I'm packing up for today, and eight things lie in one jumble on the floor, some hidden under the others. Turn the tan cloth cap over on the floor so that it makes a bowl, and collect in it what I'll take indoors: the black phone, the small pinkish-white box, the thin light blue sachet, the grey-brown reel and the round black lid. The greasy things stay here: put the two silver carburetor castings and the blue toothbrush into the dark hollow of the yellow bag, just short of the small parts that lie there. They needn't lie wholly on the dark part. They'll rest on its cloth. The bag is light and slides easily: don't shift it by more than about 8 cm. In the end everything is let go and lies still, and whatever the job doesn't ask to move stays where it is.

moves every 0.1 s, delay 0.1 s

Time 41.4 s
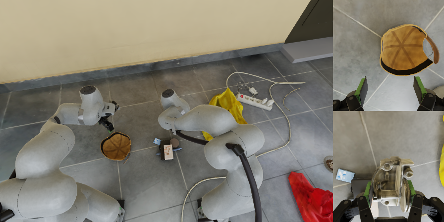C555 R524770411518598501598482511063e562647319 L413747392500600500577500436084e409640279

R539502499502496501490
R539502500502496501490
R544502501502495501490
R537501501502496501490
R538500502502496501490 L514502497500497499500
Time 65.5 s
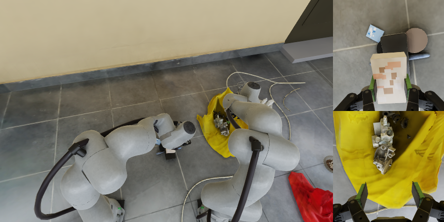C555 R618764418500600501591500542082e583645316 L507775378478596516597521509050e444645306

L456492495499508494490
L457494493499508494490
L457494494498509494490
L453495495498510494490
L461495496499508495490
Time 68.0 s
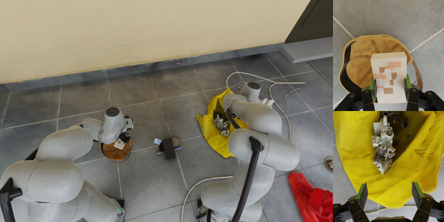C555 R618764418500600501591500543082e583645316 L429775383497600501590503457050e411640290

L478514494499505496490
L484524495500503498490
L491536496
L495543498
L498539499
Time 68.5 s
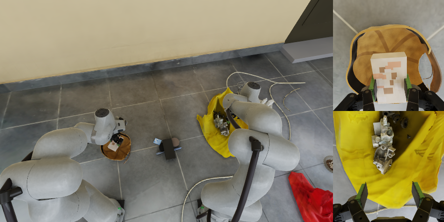C555 R618764418500600501591500543082e583645316 L422781381500600499589499454050e412640293

L500536500
L502531502
L502527502
L501524502
L500518502
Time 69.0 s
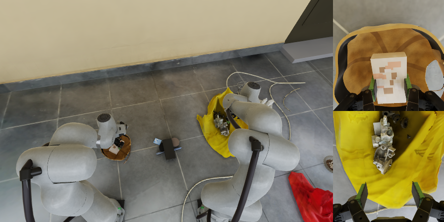C555 R618764418500600501591500543082e583645316 L422792381500600498589499454050e419641303

L499515502
L500513502
L500512503
L500512503
L500512503
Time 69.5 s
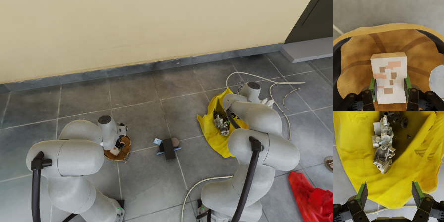C555 R618764418500600501591500542082e583645316 L422796381500600498589499454050e423642308

L501511503
L501508503
L500506503
L500504504502501501518
L500503504502501500518
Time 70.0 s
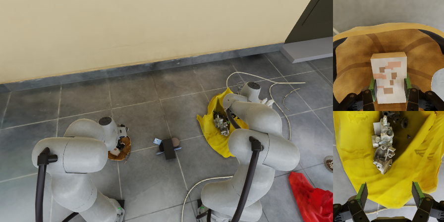C555 R618764418500600501591500542082e583645316 L422798380500600498589499454050e425643310

L500502504502501500518
L500502504502501501513
L500502503
L500502502
L500502500
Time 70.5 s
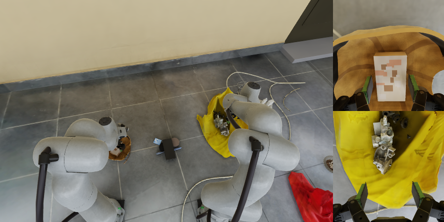C555 R618764418500600501591500542082e583645316 L422798382500600499588500453068e425643311

hold
hold
hold
hold
hold
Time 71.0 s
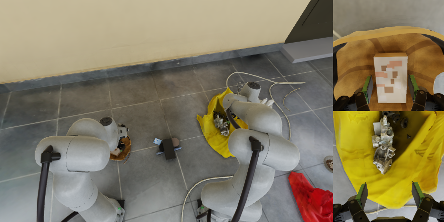C555 R618764418500600501591500542082e583645316 L422799382499600499588500453068e426643311

hold
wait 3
L501492499
L501484499
L501462499
L503441499
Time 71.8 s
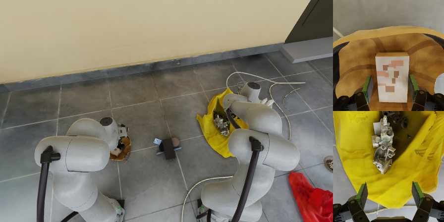C555 R618764418500600501591500542082e583645316 L421798382497600500588503453068e423643308

L518429497501498497500
L530424495502495496500
L539442492504492497500
L543462490504491500500
L542480489503491502500
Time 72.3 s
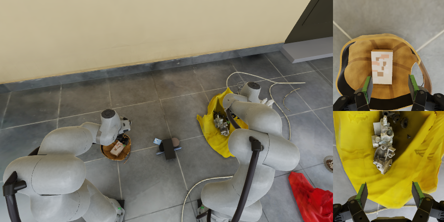C555 R618764418500600501591500542082e583645316 L433777383500600502592501460068e412640293

L540493488502491504507
L540497489502491504507
L541498492502490504506
L542498494502490504500
L543500496502490504500
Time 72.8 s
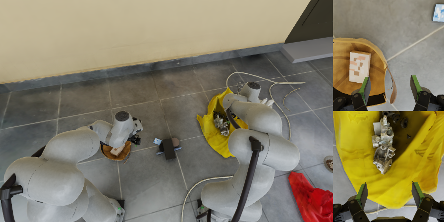C555 R618764418500600501591500542082e583645316 L451775379498600505596504473074e414639290

L543501498503490505500
L545501501503490505505
L546502503503490505505
L546502505503490505505
L546502505502490504500
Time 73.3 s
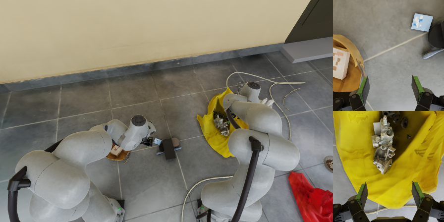C555 R618764418500600501591500542082e583645316 L469775376494599509599507486079e420639292

L546503505502490505500
L546502504502490505500
L547502503502489505505
L547502502501489505505
L546501502501490506505
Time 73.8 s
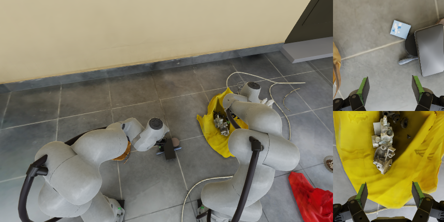C555 R618764418500600501591500542082e583645316 L487775375492599512600508500084e429640297

L546502503501489506500
L545503503502489506500
L541503504502490506500
L532503504501492506500
L523507506501494505500
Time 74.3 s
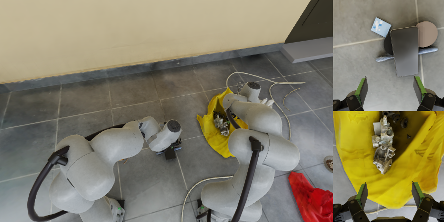C555 R618764418500600501591500542082e583645316 L505775373488598512599511513084e439643302

L517509507501495505500
L512511507501496505500
L510510506501497505500
L508509505501498505500
L507507506501499504500
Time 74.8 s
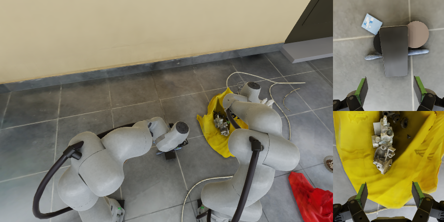C555 R618764418500600501591500542082e583645316 L511779373486598512598512519084e445645305

L506506506501499504500
L505505506501499504500
L506505506501499504500
L504504506501500504500
L502503506501500504500
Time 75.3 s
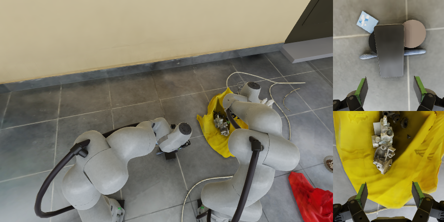C555 R618764418500600501591500542082e583645316 L514781373485598512597512520084e448646307

L499502506501500504500
L498500506501500504500
L498499506501501504500
L498499506501501504500
L498500505501500503500
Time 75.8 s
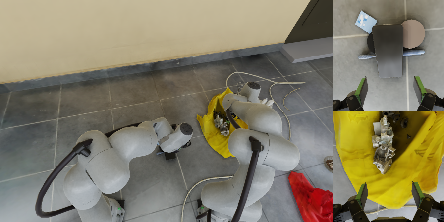C555 R618764418500600501591500542082e583645316 L514781373484598512597514520084e449647307

L499501504
L498501503
L498501502
L498500501
hold
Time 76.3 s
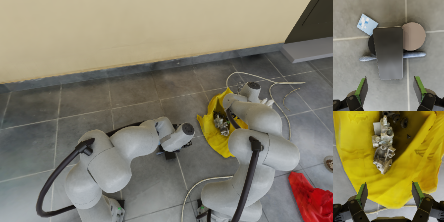C555 R618764418500600501591500542082e583645316 L514782374482597513597515521084e450647308

hold
hold
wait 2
L498510498
L497521497
L495532498
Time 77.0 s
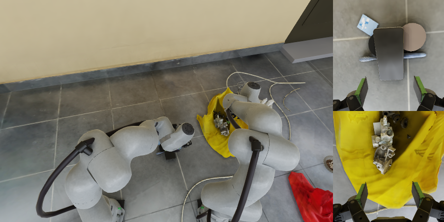C555 R618764418500600501591500542082e583645316 L513783374481597513597516521084e451648309

L494540500
L494544502
L493544504
L494535505
L495527504
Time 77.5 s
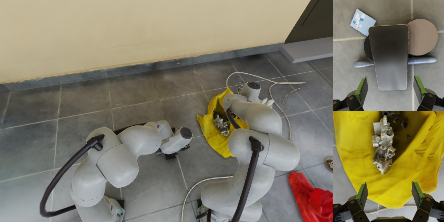C555 R618764418500600501591500542082e583645316 L511796375480597512596517520084e455652313

L497516503
L499509503
L500505503
L500504503
L500504503
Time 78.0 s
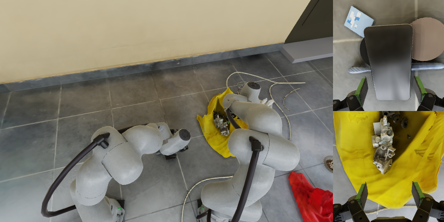C555 R618764418500600501591500542082e583645316 L510800375480597512596517520084e458654315

L500505503
L499506502
L499506502
L499506502
L500505502
L500504502501500498460
L499504501501500499460
L498503500501500499460
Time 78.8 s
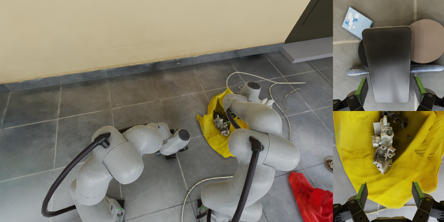C555 R618764418500600501591500542082e583645316 L511801376482597512597516521070e458654316

L499501499500500500460
L499501498500500500460
L499501498500501500460
L499501498
L499501498
L499501498
L499501498
L499494498
L499488498
L499467498
L499446498
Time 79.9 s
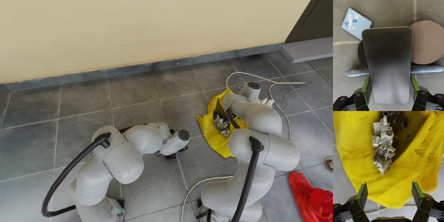C555 R618764418500600501591500542082e583645316 L511801376482597513597515521070e456653314

L498425498
L497410496
L497426493
L499449489
L499474487496501500490
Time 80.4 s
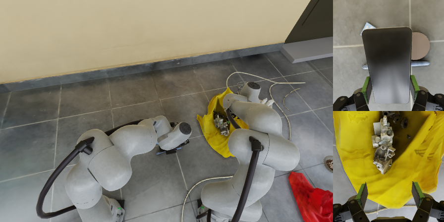C555 R618764418500600501591500542082e583645316 L510779379482597517597514522070e449647309

L499490486496501500490
L499495486495501500490
L500494487496501500490
L501492491497501500490
L500491494
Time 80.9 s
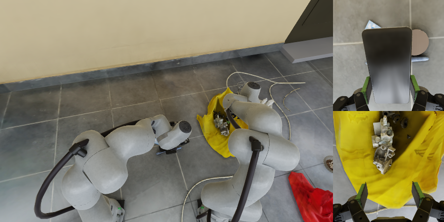C555 R618764418500600501591500542082e583645316 L510779376482597514597515521070e446646306

L500491497
L500493499
L499496500
L499500500
L499503500
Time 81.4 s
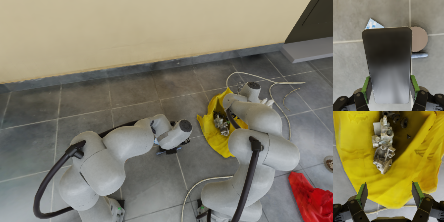C555 R618764418500600501591500542082e583645316 L510776376482598513597515520070e445645305

L499503500
L500503500
L501502501
L501502502
L501502502
L501502502
L501501502
L501501502
L501501502
L501502502
L501501502
L501501502
L487496502499503499490
L473491502498506499490
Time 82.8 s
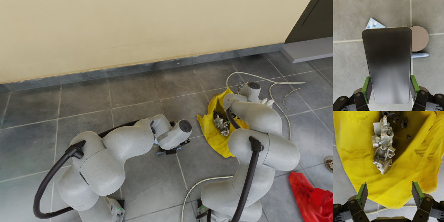C555 R618764418500600501591500542082e583645316 L510776375482598513597515520070e444645305

L462487502498508498490
L452486499498509497490
L447486496497510496490
L445488493497511496490
L457490492498509497490
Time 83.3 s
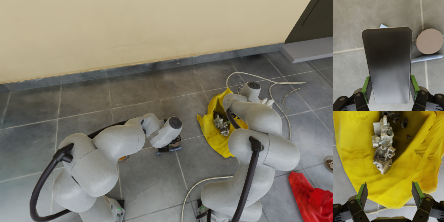C555 R618764418500600501591500542082e583645316 L495775378484598511599515508070e437642302

L458492492498509497490
L458493493498509497490
L454494494498510497490
L461493495498508497490
L459493495498509496490
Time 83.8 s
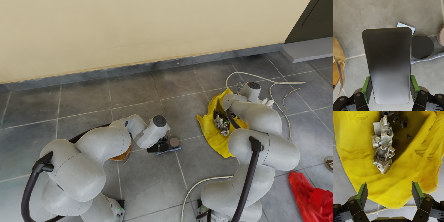C555 R618764418500600501591500542082e583645316 L479775378487599509599513497070e428640297

L458492495498510496490
L454492495498511496490
L463492494499508496490
L462492494499508496490
L460492494499509496490
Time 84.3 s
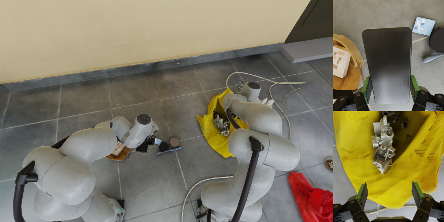C555 R618764418500600501591500542082e583645316 L464775378491599507599510486070e420639293

L455493495499511496490
L463493496499509497490
L461492497500509497490
L460492497500510497490
L454492497499512498490
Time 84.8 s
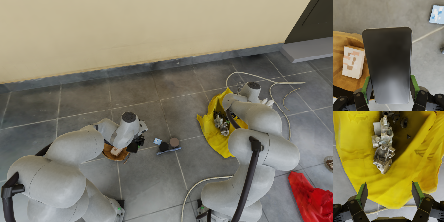C555 R618764418500600501591500542082e583645316 L450775377495600504597506475070e413639289

L461492497500510498490
L459493497500510498490
L458493496499511499490
L453494496499512499490
L461493496499510499490
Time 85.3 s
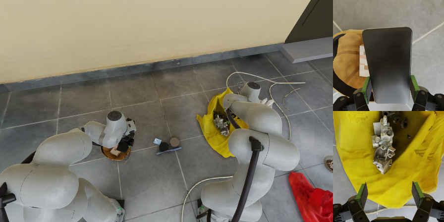C555 R618764418500600501591500542082e583645316 L435775378498600502593502464070e408640286

L461500495499509499490
L462506494498510499490
L467508494498509500490
L474519496499507501490
L482527499500504502490
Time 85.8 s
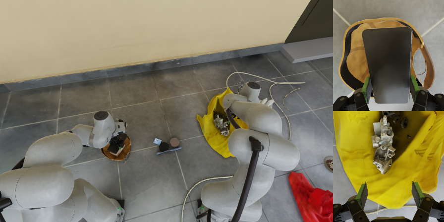C555 R618764418500600501591500542082e583645316 L423778377502600499589498455070e406640286

L489526501501503502490
L492529502500502503490
L496528503500502503490
L499526504
L499523503
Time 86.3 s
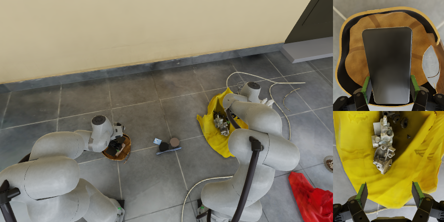C555 R618764418500600501591500542082e583645316 L420786376502600501589499454070e409640292

L499518503
L499515503
L499513503
L499512503
L499512503
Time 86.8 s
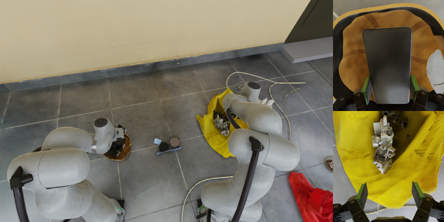C555 R618764418500600501591500542082e583645316 L420792376501600500589499454070e414640299

L499512503
L499511502
L499508502
L499506502
L500504503500501501514
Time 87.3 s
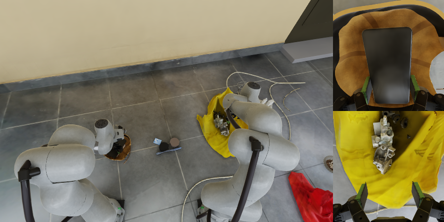C555 R618764418500600501591500542082e583645316 L420794376500600500589500454070e417641302

L500503503500501501513
L500502503500501501513
L500502503500501501508
L500502502
L499502502
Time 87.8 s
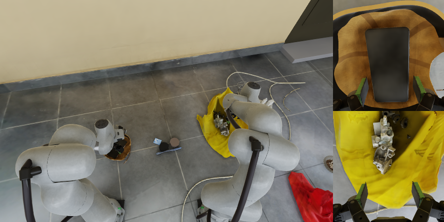C555 R618764418500600501591500542082e583645316 L420795376501600500588500453082e417641303

L498502502
L498501502
L499500502
hold
hold
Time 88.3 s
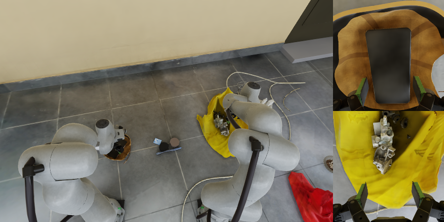C555 R618764418500600501591500542082e583645316 L420795377499600500588501453082e418641304

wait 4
L501491499
L501482499
L503458499
L506436499
L520435501501497497500
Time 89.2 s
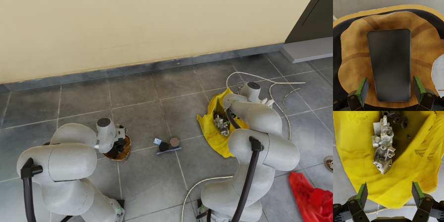C555 R618764418500600501591500542082e583645316 L420791378497600498587502451082e416641300

L532442503502496496500
L539457501503496497500
L528475498501497500500
L531486499500496501500
L535492501500496502500
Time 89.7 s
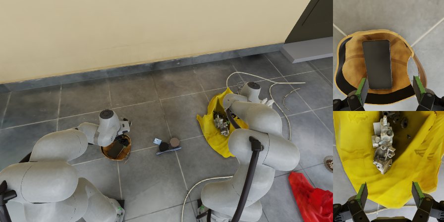C555 R618764418500600501591500542082e583645316 L432777380501600500589499454082e408640289

L543494504499495501500
L534495504499496502500
L534498506499495502500
L535500508499495503500
L540500509499495503500
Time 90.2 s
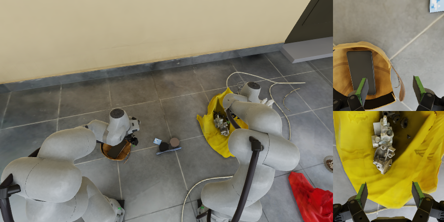C555 R618764418500600501591500542082e583645316 L447775381502600501590498457082e412640292

L533500509499495503500
L534501510499495503500
L536501510499495503500
L541500511499495502500
L533500509499495502500
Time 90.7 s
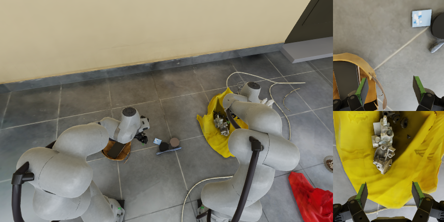C555 R618764418500600501591500542082e583645316 L462775383502600501591498460082e420640297

L534501509499495503500
L536501509499495503500
L541500510499495502500
L533500508499495502500
L534500509498495503500
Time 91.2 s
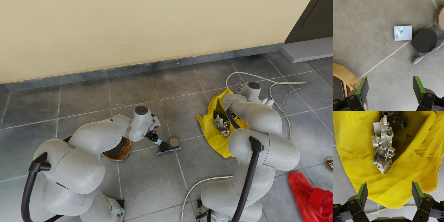C555 R618764418500600501591500542082e583645316 L477775386502600501593498462082e428641302

L536500509498495503500
L542500510498494502500
L534500509499495502500
L535501509499495503500
L536501509499495503500
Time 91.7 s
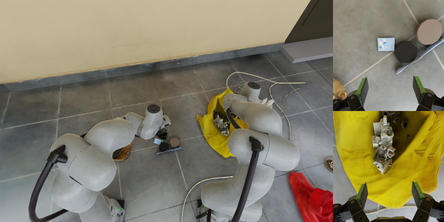C555 R618764418500600501591500542082e583645316 L491775388502600501594499465082e437643306

L541500510498494502500
L533499509499495502500
L535501510499495502505
L536502510499494502505
L539502510498494502505
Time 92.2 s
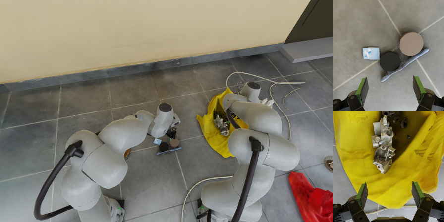C555 R618764418500600501591500542082e583645316 L506776391502600501595499468087e446646309

L533502509498494502500
L526509509499495502500
L518513508499496502500
L512515507499496502500
L509514506499496502500
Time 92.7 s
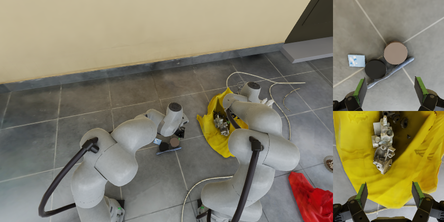C555 R618764418500600501591500542082e583645316 L516779392501600500596499471087e453651312

L508511506500496502500
L507509506500496501500
L506507506500497501500e504506509
L506506506500497500500
L505506507501497500500
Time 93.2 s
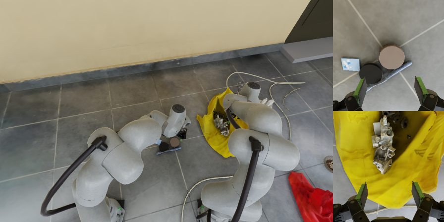C555 R618764418500600501591500542082e583645316 L520783392500600499596500471087e457653315

L503505509501497500500
L500503509501497500500
L499501509501497501500
L498500508501496500500
L498499508501496500500
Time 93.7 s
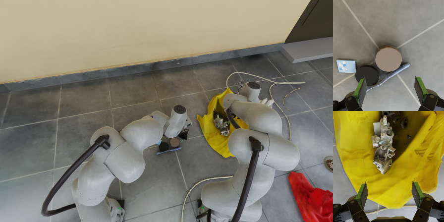C555 R618764418500600501591500542082e583645316 L521785392500600499596500471087e458654316

L497499507501497500500
L497499507501497500500
L497499507
L498499505
L498500503
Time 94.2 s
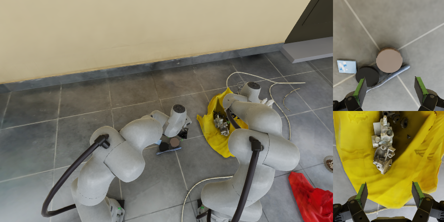C555 R618764418500600501591500542082e583645316 L521785394501600499597499475087e458654316

hold
hold
hold
hold
hold
